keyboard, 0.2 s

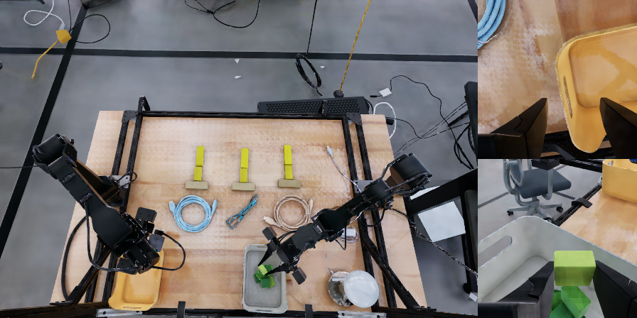R 85 931 57, -75 42 -51, -57 -3 82, 27. L -284 918 129, -1 100 1, -21 1 -98, 37. Camera 1043, 1 91 41, 100 -1 0

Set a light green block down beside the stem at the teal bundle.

R> a5 r28 w10 x13
